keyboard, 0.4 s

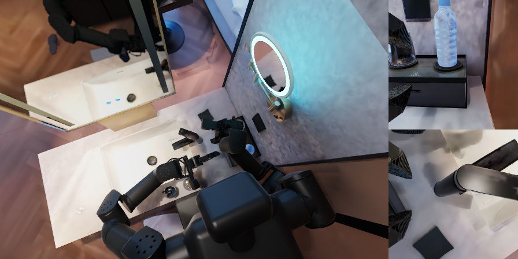R 103 1069 224, -27 96 3, 12 0 99, 52. L 127 1068 113, 86 37 34, -35 93 -14, 56. Camera 1207, 0 97 23, 100 0 0

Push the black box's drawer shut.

esc
